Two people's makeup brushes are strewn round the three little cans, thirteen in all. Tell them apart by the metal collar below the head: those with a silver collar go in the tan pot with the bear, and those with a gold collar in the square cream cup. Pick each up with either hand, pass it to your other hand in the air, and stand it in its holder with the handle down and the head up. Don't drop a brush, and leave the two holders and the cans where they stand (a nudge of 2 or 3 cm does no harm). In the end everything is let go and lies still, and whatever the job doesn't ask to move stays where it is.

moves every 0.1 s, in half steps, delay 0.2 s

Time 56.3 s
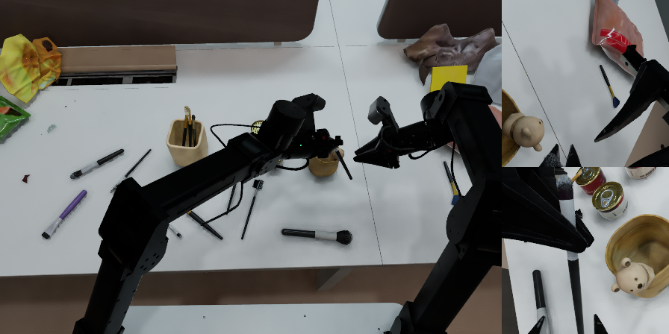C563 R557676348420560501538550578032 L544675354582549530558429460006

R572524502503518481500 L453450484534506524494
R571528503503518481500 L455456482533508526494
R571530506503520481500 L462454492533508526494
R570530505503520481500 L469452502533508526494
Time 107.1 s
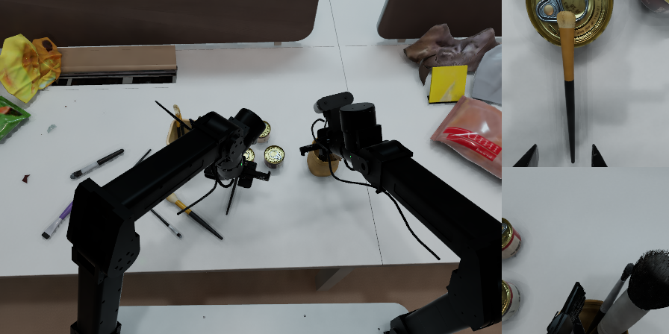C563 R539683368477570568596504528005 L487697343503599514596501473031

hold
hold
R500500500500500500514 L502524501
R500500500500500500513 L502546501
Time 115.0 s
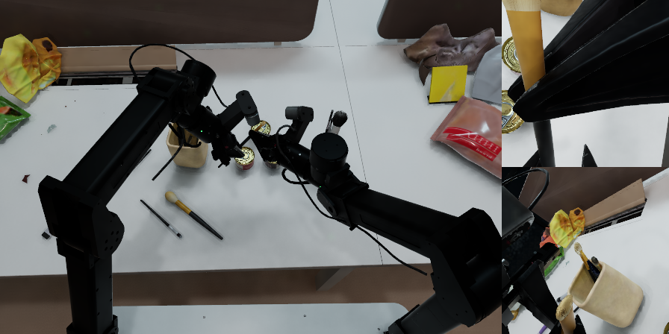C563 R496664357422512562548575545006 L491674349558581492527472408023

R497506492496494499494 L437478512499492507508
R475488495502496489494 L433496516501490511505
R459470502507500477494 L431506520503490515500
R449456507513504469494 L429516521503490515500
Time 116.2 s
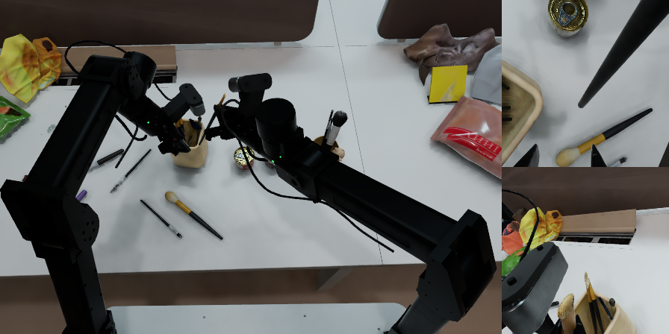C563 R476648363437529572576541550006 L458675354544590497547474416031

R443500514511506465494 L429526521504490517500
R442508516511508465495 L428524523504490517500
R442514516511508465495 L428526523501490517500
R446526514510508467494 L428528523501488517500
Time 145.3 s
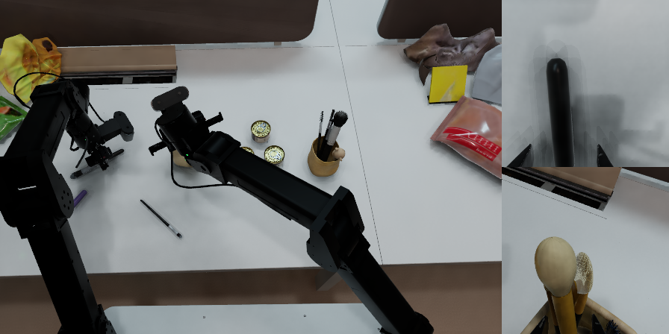C563 R455680374465556575589494546025 L401712365501600497553497415037

L499510504
L500510503503498500462
L500510503503498500462
L504510495498500499476
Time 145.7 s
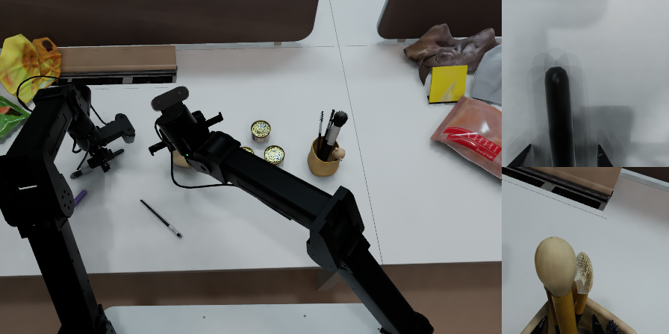C563 R455680374465556575589494546025 L400712366500600500553500415024

L503510497498500499488
L503510497498500499488
L503510497498498499488
R506490487 L503496497
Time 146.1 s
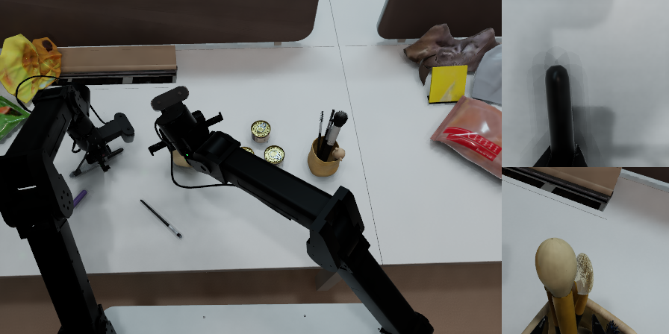C563 R455680374465556575589494546025 L400712366500600500553500415012

R513478472 L503482497
R527450444 L502442494
R537418426 L503406497
R525434450 L503428497
R511468481 L504464495
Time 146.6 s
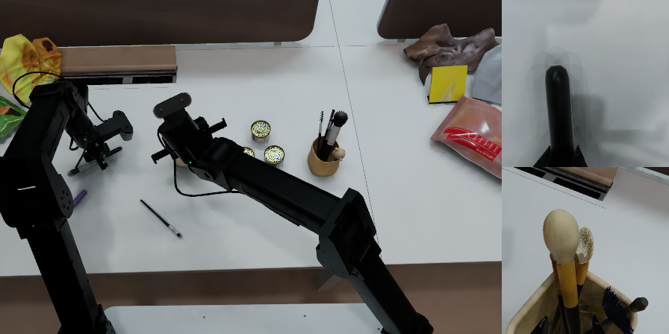C563 R459674365465557574588493546025 L400704366500600499553499415012

R508502499 L504494495
R509506502
R506500502
R506502502
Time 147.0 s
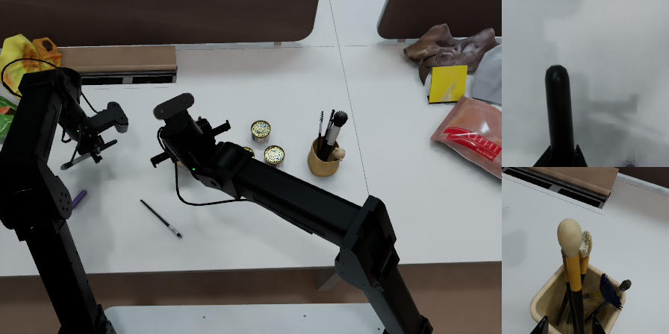C563 R459670363464555575589495546025 L400700365500600499553499415012

R504500501
hold
hold
hold
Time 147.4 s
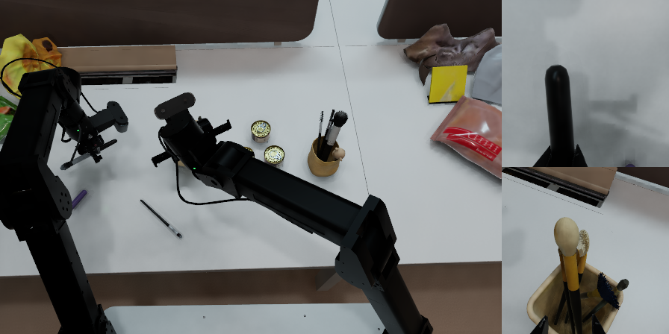C563 R460670363465556575589494546025 L400700366500600499554499416012

hold
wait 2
R515496497496494502522 L522494493505514507490
R532492493492488503522 L546488484511526512490
R538488493489484507513 L560480485518536516490
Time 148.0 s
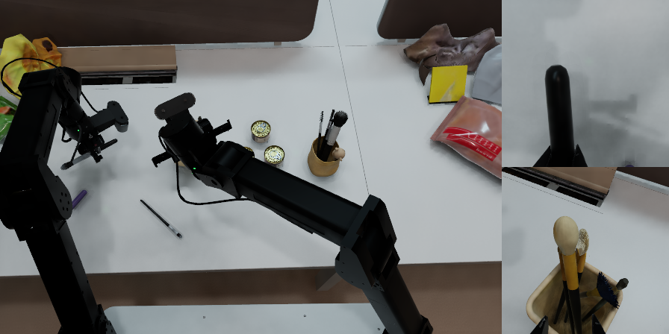C563 R461671362465557574588494546034 L401700365500600499553499415012

R535486493489482507500 L557476491521536518490
R530490489489480507500 L550480490521536518490
R533492489489480507500 L550482488518536518490
R534492487489482507500 L552480489520536517490
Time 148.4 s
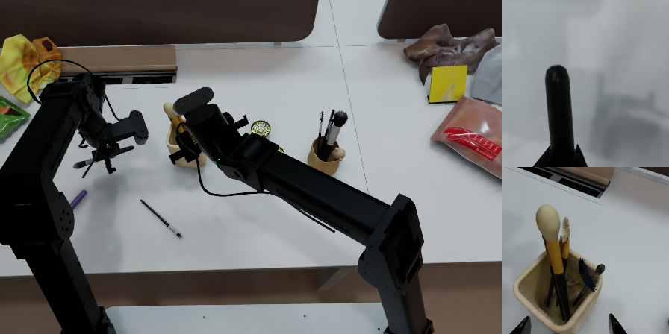C563 R469668362458560568585501552046 L412697361493599508535510407012

R533492486490482505500 L553480490521534518490
R533494486489480504500 L553480490521534518490
R534494487488480505500 L553480490520534520490
R536494486488480505500 L552480489520534520490
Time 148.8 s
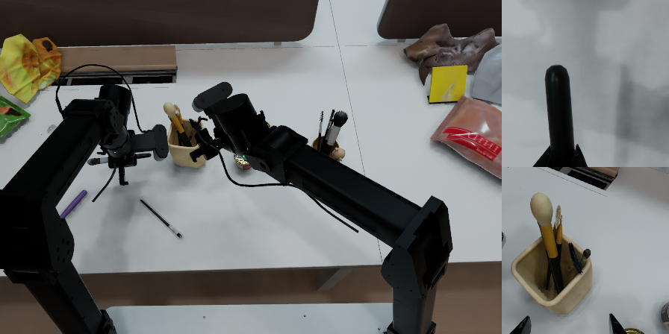C563 R477666360449563559579508560046 L425694357487597523508524403012

R534494485488480505500 L554478489520534517490
R533494483489478507500 L553478490520534517490
R534496485489480507500 L553478490521534518490
R534496485488480505500 L554480489521534518490
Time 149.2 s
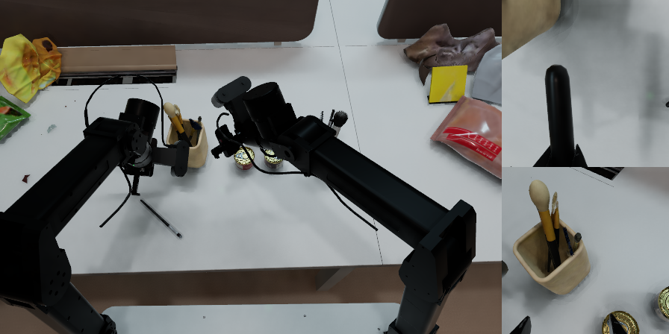C563 R484664359443564551574514565046 L435691354485593534487532406012

R534494485488478505500 L556478490521534518490
R534494482488478505500 L556478490521534518490
R533492483489480507500 L554478489521534518490
R523498483489480507500 L554476489521534518490
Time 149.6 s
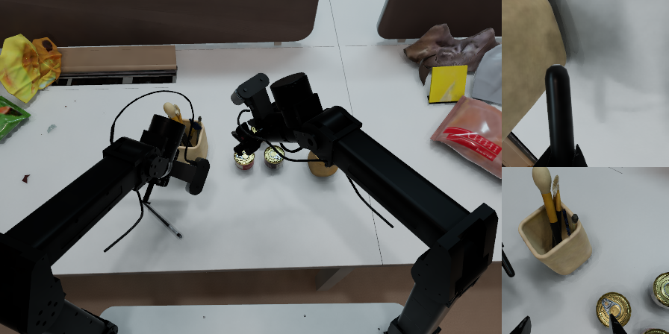C563 R492663358437566540567522571046 L446688351486587547463539416012

R514506483488478508500 L556476490521532518490
R493514484488478508500 L556476490521532518490
R475520489488478508500 L554478489521532518490
R467524490488478508500 L552478492523534517490
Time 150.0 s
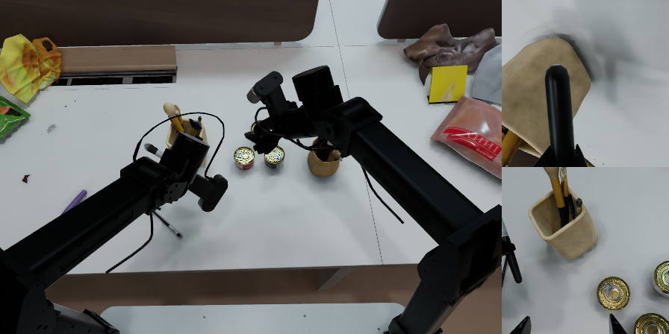C563 R498663356431566530560529575046 L458684347490580559441543431012

R467522490486480507500 L549478495523534517490
R469518490488480508500 L545480499523532517490
R472518489488480508500 L544482501523532517490
R474518488485478508500 L540486505523532517490
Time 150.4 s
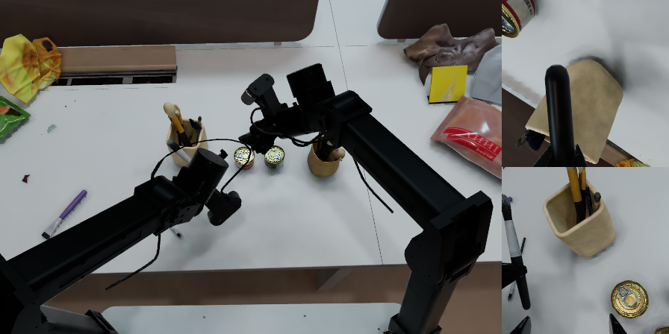C563 R493666356426565518551536578046 L469682344498572569422542454012

R475516489485480508500 L538486508523532517490
R478516489486480507500 L534488513523534517490
R478514489488482508500 L532490515523534517490
R481514489492488506500 L530492518523534517490
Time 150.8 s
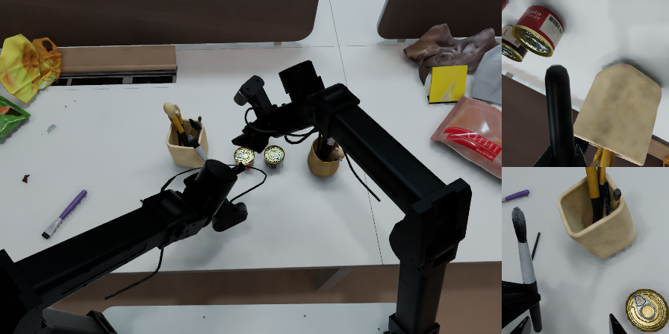C563 R490669356423564507543543580046 L476681344506566575412538474012

R482512490493492505500 L527494518524534515490
R481510492496494505500 L521500521521536515490
R478512492496494505500 L517500523521536515490
R480510493497496503500 L513498522523534517490
